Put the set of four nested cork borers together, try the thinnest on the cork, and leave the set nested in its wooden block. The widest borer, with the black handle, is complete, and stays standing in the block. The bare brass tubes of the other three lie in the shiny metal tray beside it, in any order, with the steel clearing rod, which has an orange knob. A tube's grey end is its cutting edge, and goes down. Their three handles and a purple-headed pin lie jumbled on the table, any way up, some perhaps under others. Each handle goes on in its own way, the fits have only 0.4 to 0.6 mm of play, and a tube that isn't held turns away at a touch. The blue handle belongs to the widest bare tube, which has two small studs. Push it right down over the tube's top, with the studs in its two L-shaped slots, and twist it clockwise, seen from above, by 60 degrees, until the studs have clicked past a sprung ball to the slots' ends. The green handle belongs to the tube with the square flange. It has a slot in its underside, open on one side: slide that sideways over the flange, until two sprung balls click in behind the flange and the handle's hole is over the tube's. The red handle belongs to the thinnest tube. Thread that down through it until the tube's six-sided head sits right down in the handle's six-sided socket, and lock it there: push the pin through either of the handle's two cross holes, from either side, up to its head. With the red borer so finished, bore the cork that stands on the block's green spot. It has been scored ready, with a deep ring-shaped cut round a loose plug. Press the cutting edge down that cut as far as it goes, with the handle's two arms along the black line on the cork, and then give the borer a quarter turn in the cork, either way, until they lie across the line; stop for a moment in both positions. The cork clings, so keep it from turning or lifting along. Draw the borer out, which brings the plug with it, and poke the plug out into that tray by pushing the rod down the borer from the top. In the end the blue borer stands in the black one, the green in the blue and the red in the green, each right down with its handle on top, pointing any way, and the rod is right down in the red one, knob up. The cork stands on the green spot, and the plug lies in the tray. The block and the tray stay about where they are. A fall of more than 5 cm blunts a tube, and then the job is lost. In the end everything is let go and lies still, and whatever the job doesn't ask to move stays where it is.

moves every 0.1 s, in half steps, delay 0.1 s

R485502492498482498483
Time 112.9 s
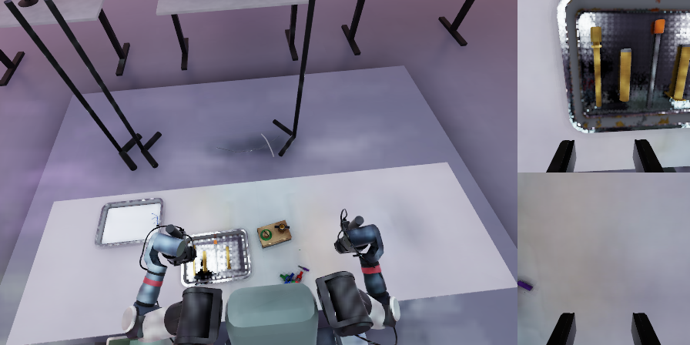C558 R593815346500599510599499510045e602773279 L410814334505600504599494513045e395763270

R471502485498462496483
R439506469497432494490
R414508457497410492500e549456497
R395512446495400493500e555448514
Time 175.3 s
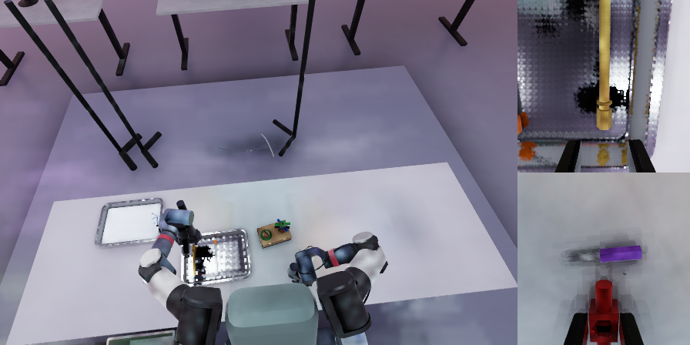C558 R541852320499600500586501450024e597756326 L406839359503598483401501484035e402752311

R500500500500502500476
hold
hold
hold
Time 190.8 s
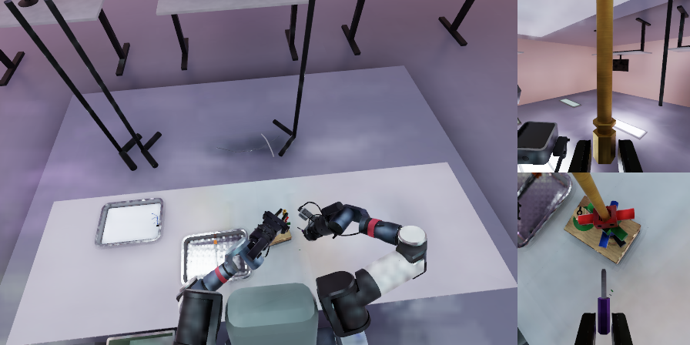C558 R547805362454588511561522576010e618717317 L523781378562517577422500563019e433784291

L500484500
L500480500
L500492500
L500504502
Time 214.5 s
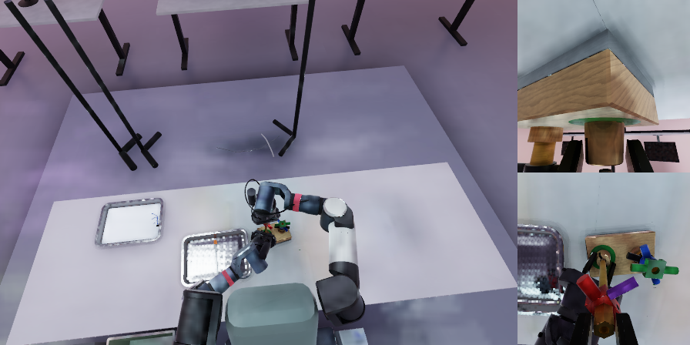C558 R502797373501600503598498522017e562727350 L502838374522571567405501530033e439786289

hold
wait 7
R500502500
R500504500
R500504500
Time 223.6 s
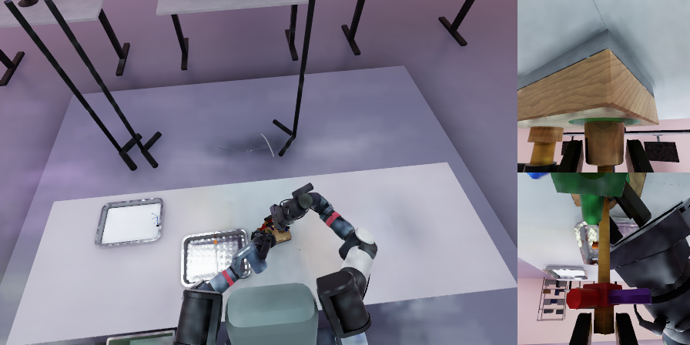C558 R501804372423562483522501402017e588757331 L502838374522571567405501530033e439786289

hold
R500490500
R500480500
R500466500
R502460502
R502458502
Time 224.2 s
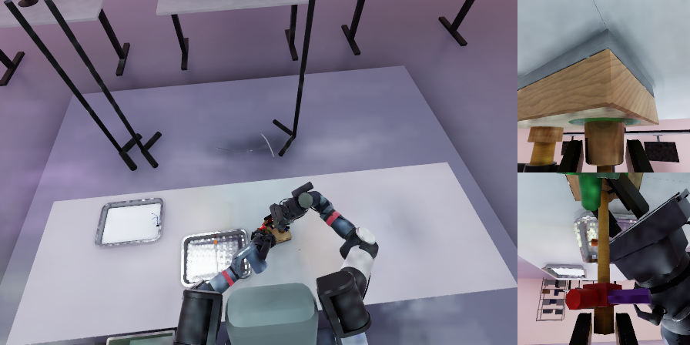C558 R500800372423562483522501402017e588756332 L502838374522571567405501530033e439786289

R502458502
R502472502
R502488502
hold
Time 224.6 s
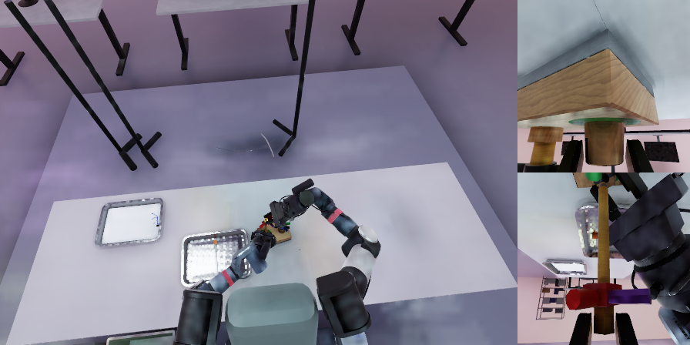C558 R500794372423562483522501403017e590753333 L502838374522571567405501530033e439786289

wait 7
R500480500 L500500500500500500514
R500462500 L500500500500500500513
R500442504 L500500500500500500512
R500434504
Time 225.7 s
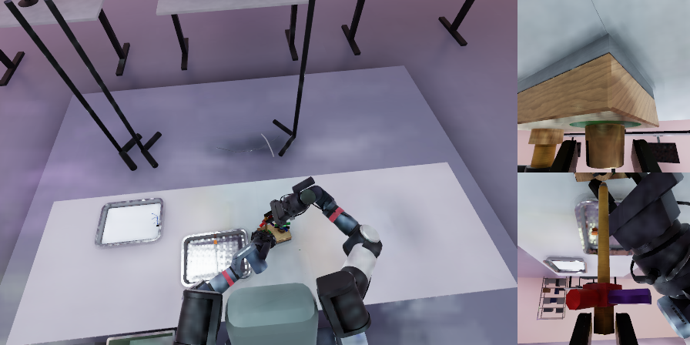C558 R501788372423562483522500402017e591751334 L502838373522571567405501530044e438786289

R500444504 L496478483
R500460502 L490460467
R500482500 L454452457486494498486
R498492502 L418452455470488499486
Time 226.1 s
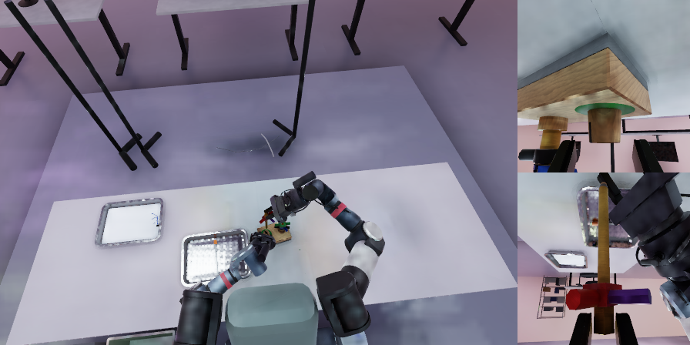C558 R501779372423562483522501402017e592747335 L499833367521574564404502529040e434785287

L382464477462482500491
L366480496458478499500e450480513
L354492510458476501500e462480520
L358498513458476501500
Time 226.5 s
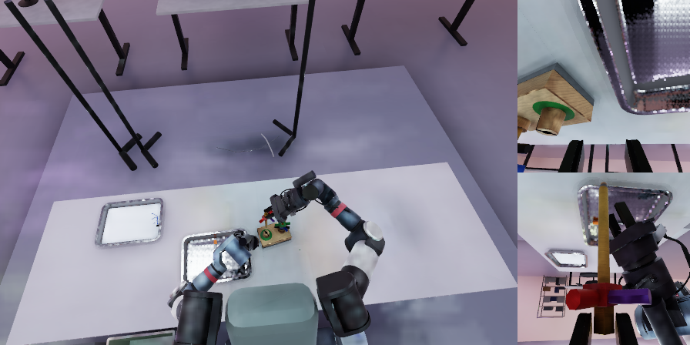C558 R501779372423562483522501402017e592747335 L473829363514591540401509513031e424781289

L356510515457474505500
L357514517459474508500
L370526516461474510500
L381534517463476510500
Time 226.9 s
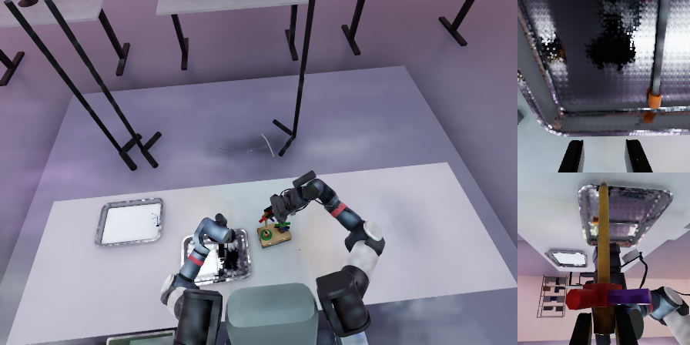C558 R501779372423562483522501402017e592747335 L444833365504599511400505493031e419776297

L426536512475484507500
L461532512489490505500
L489518507
L498504504
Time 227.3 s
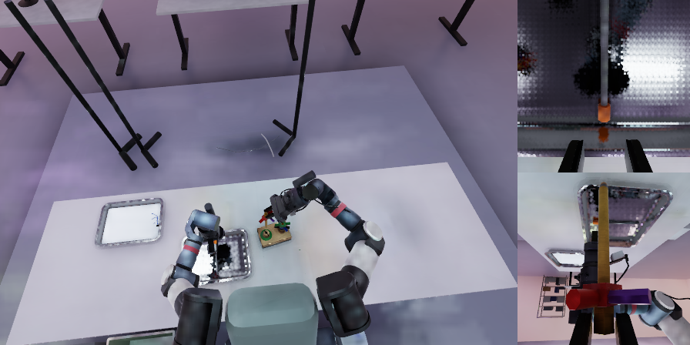C558 R501779372423562483522501402017e592747335 L434839366500600500401500485031e418772304

L504498504
L504500502
hold
hold
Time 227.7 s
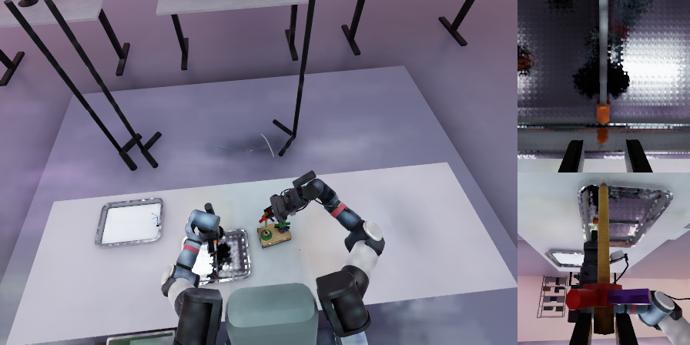C558 R501779372423562483522501402017e592747335 L434840366500600500401500484031e419772304

hold
L502518504
L501538506
L500544500
L500540498
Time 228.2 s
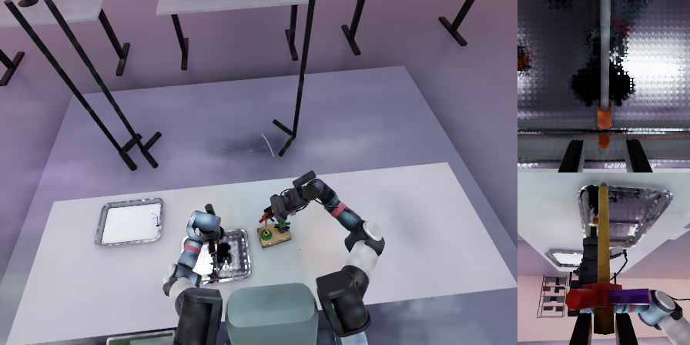C558 R501779372423562483522501402017e592747335 L434845367500600500401500485031e421773305

L500536498
L500534500
L500520500498500500469
L500506498498500500469
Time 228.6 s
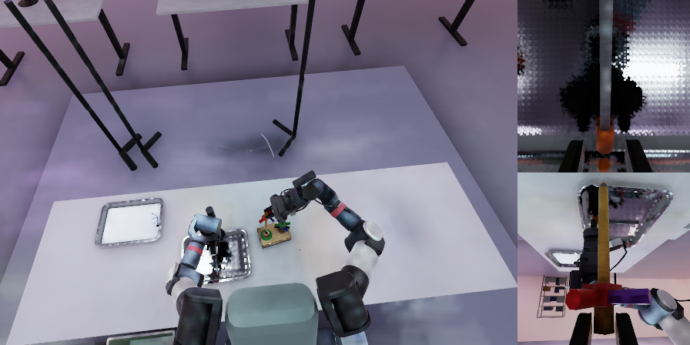C558 R501779372423562483522501402017e592747335 L434852367500600499401500485018e423774305

L502500500500500498482
L500500500500500498486
L500500500500500500486
L498500500500500500486
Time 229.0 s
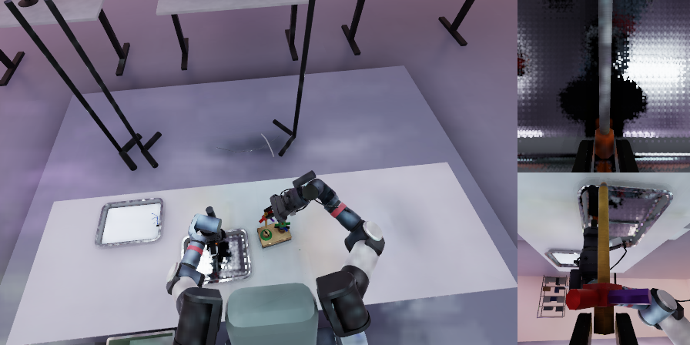C558 R501779372423562483522501402017e592747335 L434852367501600499401501485015e423773305

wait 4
R481504488498502500490 L500478498
R460510476498504500490 L500456500
R436514459500504502490 L500434502502502498490
R427518452500506502490 L500422500503506494490
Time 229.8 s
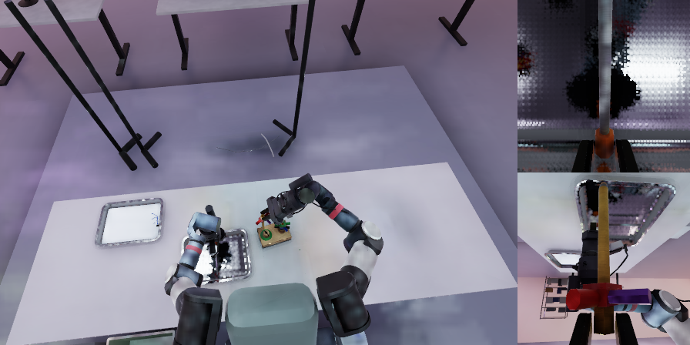C558 R493780369423562486518500402017e590749335 L434844367501600499401501486015e419772304

R419518447500506502490 L503398494509532469490
R419516449500504502490 L503380490516558445490
R419514451500504502490 L496372485525564438490
R416512455502504502490 L502370484533564437490
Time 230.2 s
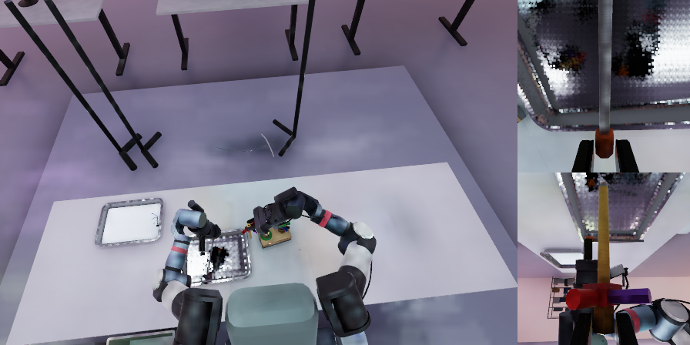C558 R477785359422561489513499401017e583754336 L437821365535593503409534523015e408768299

R416512457502504502490e440534500 L504372482543560438490e442464464
R414510459e432536499 L506372483549556437490e453466471
R433504469498502502490 L506376481555548440490
R452502483 L514374481561542438490
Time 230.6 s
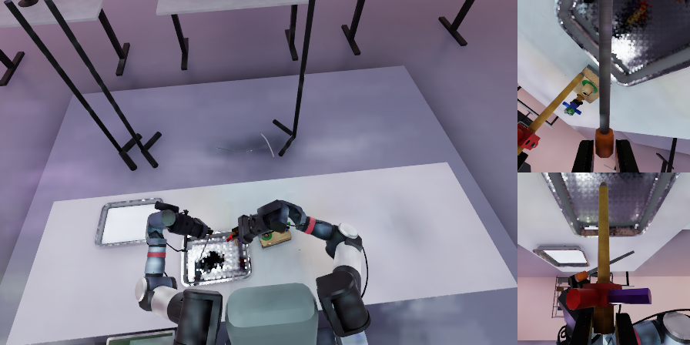C558 R461787352421561491510499401017e573759336 L439793361576565508451549572015e400763294

R476500495 L522378482567536437490
R490498497 L530380485571530435490e505512487
L539396488569518441490e510518481
L541414488564510449490
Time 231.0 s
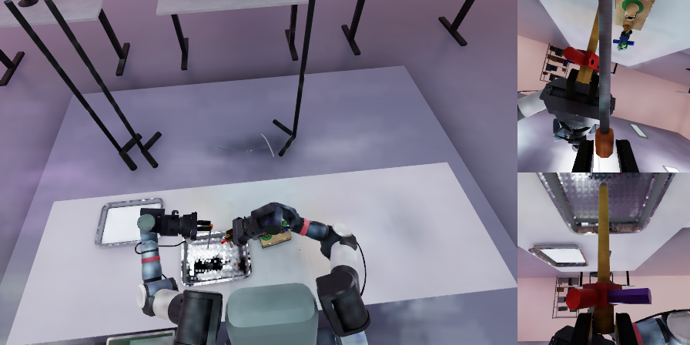C558 R458787351421561491510499401017e569759336 L445769358597520510486517598015e402766291

L543448493540506468490
L540474498516502484490
L522488500507500495490e497500494
L508496499e489492493
